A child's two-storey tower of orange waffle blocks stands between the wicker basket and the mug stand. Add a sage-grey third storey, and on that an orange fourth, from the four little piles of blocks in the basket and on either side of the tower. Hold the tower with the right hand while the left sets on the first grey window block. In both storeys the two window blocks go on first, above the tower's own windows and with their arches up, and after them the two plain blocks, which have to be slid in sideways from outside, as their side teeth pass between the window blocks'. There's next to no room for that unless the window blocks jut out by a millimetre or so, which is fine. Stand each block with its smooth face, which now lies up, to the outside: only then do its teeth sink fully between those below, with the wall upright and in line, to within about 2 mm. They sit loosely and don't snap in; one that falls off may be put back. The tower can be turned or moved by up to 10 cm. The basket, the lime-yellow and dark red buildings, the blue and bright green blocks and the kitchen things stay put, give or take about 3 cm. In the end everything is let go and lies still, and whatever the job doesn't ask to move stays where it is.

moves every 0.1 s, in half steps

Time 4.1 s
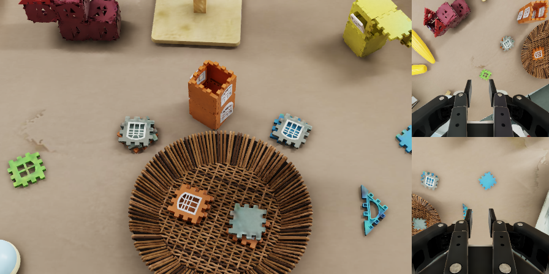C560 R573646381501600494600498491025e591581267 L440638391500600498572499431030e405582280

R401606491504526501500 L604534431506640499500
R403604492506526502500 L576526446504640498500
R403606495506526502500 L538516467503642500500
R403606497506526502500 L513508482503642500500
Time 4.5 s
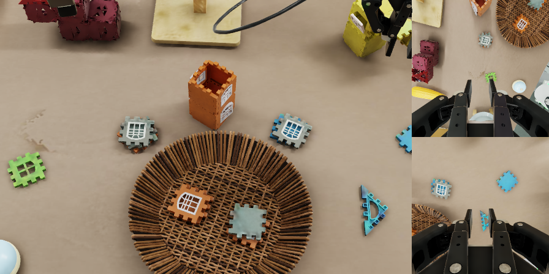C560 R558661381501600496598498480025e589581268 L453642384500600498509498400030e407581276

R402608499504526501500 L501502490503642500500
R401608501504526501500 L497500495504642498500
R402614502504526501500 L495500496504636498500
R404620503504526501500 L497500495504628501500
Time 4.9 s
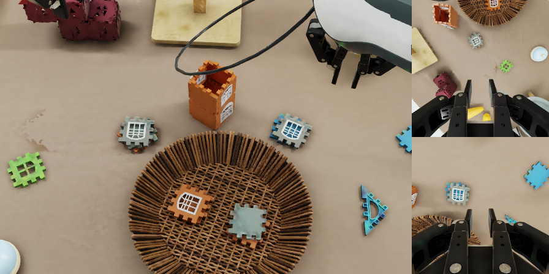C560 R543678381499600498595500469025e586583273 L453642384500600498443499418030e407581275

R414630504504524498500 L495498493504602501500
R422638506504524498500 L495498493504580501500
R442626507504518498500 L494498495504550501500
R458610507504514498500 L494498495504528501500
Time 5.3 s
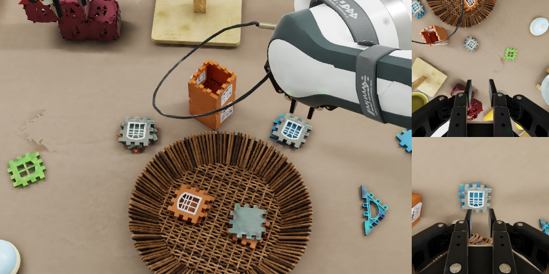C560 R532698381499600499592500460025e583586282 L453642384500600499417500445030e407581275

R479574506503508497500 L494500495504514501500
R491542505503506497500 L495500493504508501500
R496516505 L497500495504506501500
R497500503 L497498495
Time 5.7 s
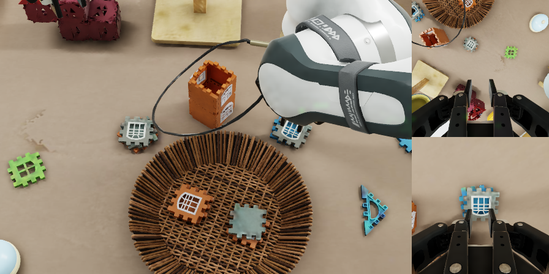C560 R530706381499600498591500458025e581588286 L453642384501600499415500448030e407581274

R497496503 L494498495
R497496503 L495498496
R499496502 L496500499
R499496502
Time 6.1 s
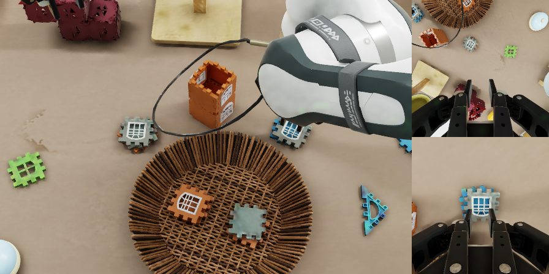C560 R530706381499600499590500457025e581588286 L453642383500600500414501449030e406581273

R499496502
hold
hold
R503496500
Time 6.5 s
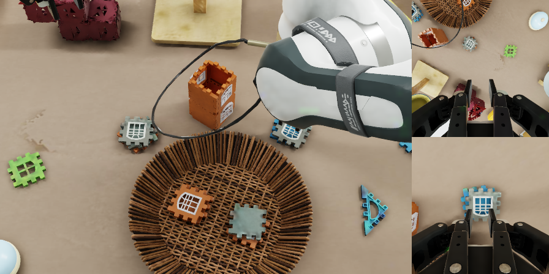C560 R530706381500600500590500457025e581588286 L453642383500600501414500449030e406581273

R503496500
R503496500
R503498500
hold
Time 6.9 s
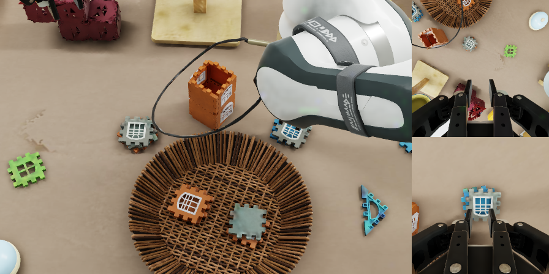C560 R530705382500600500590500457025e581588286 L453642383500600501414500449030e406581273

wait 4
R504502498
R507504501
R512508502
R514510502
R513510503
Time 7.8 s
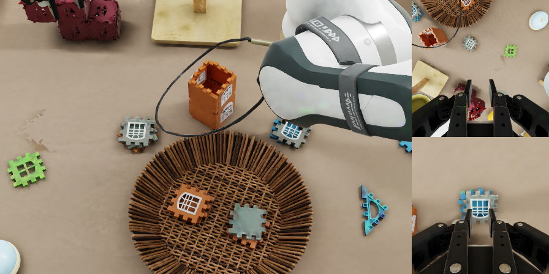C560 R531706382501600500590499456025e581588286 L453642384500600501414500449030e406581273

R510514503
R507518504
R503522503
R502524504
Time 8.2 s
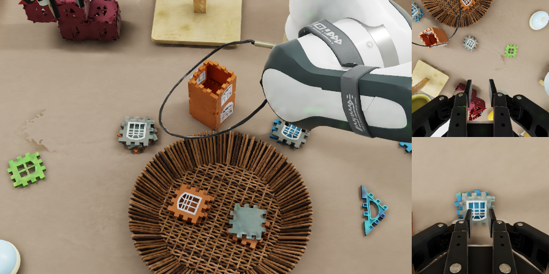C560 R532707381501600500590499456025e581588286 L453642384500600501414500449030e406581273

R499526504
R499528507
R499530507
R498532509
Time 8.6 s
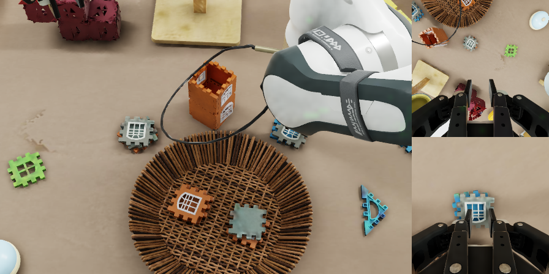C560 R533709381501600500590499456025e581588287 L453642384500600501414500449030e406581273

R496532507
R496532507
R496532507
R496532507
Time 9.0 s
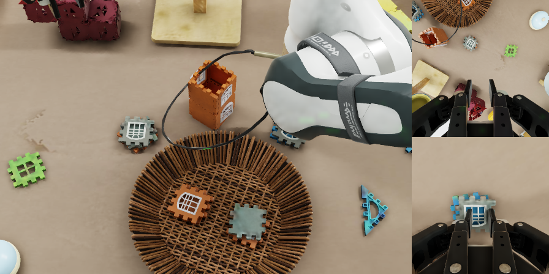C560 R533712381501600500590499456025e581589288 L453642384500600501414500449030e406581273

R500500500500500500500
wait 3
R500498500
R500496500
R500494500500500500540
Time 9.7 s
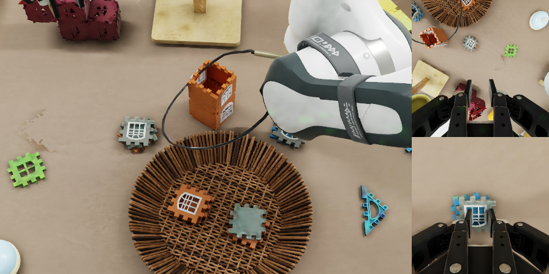C560 R533711381501600500590499456025e581589288 L453642384500600501414500449030e406581273

R500492500500500500540
R497494500500500500540
R496496502500500500534
R493496502500498500522
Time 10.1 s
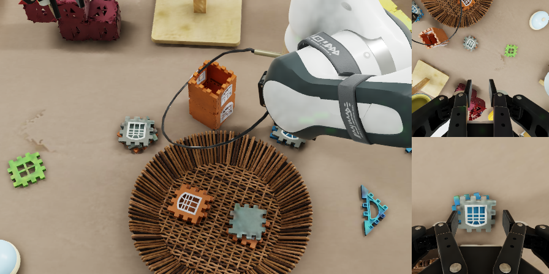C560 R532711382501600500590500456066e581589288 L453642384500600501414500449030e406581273

R492498504498498499510
R492500504
R495502503
R495508503
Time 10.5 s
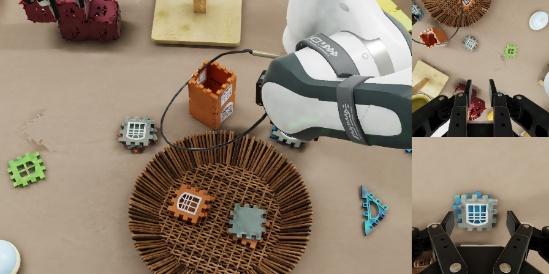C560 R532711381501600501590499457071e581589288 L453642384500600500414500449030e406581273

R496512505
R496516505
R496518505
R496518505
R495516506
R495514506
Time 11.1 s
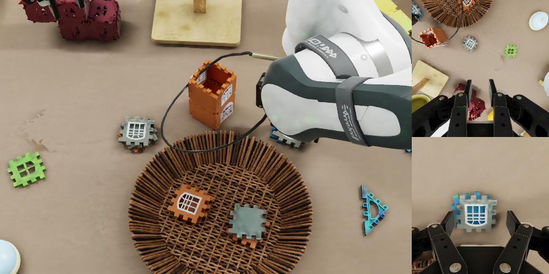C560 R532712381501600500590499457071e581589288 L453642384500600500414500449030e406581273

R495512506
R494510508
R494510508
R494510508
R494506508
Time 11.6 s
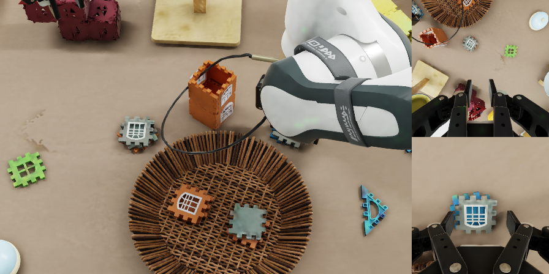C560 R532713381502600500590498457071e581590289 L453642384500600500414500449030e406581273

R494504508502500501460
R495500506502500501460
R497498503502500501460
R499498502500500500460
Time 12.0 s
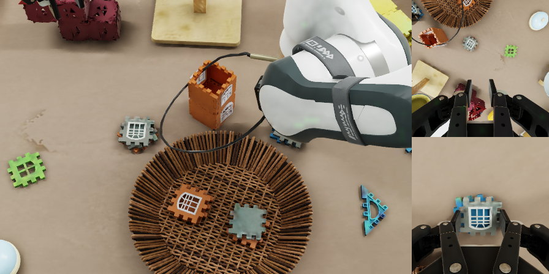C560 R531714382501600500590499457054e580590290 L453642384500600500414500449030e406581273

R500498500500500500460
R501500498500500500460
R501500498500500500460
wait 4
R501490498
R501480498
R498450496499502502490
